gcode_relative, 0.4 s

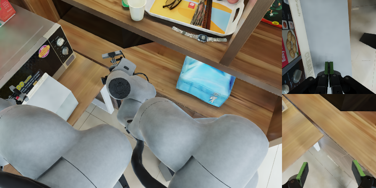R 430 -99 209, 61 -17 -77, -20 -98 6, 85. L 400 360 230, 14 -8 -99, -86 -50 -8, 0. Camera -64 38 1037, 38 -20 -90, -47 -88 0

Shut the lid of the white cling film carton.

T1 G91 G1 X0.0 Y-0.4 Z0.7 A-0.2 B0.0 C0.0 S85.0
T2 G91 G1 X9.5 Y7.5 Z-18.6 A2.3 B0.2 C3.2 S0.2
